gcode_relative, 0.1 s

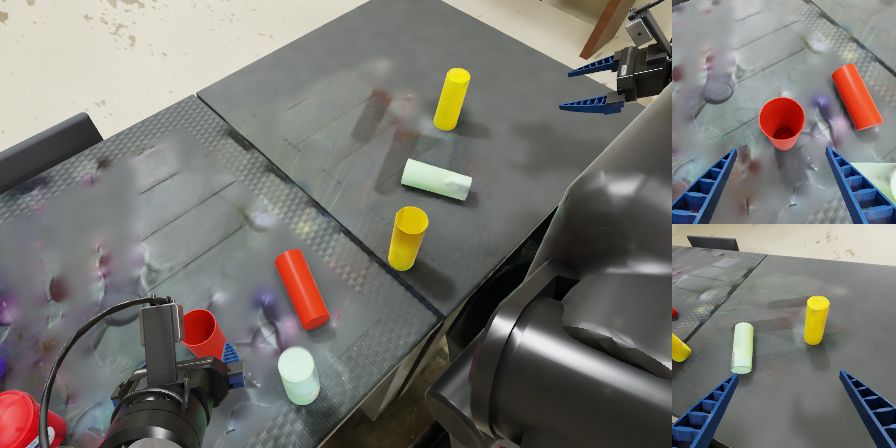R 245 -408 234, 76 32 -56, 37 -93 -3, 101. L 325 388 170, 61 -36 -71, -52 -85 -1, 89. Camera 66 363 767, 40 -38 -84, -68 -74 1

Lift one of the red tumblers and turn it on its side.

T2 G91 G1 X2.2 Y-0.1 Z-5.9 A-0.2 B-0.1 C-0.3 S87.5
